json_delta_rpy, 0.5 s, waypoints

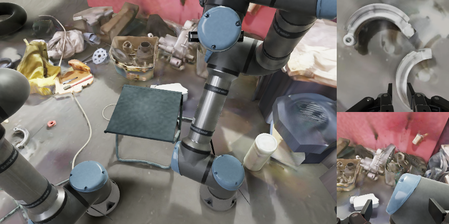R 271 -177 561, 79 -21 -58, -18 -98 11, 88. L 230 742 48, 0 0 -100, -95 -31 0, 27. Camera -341 -3 971, 63 -4 -78, -4 -100 2

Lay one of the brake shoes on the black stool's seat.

{"left": {"position": {"x": -2.6, "y": -6.4, "z": -12.8}, "rotation": {"roll": 0.0, "pitch": 0.0, "yaw": -3.4}, "grip": 0.48}}
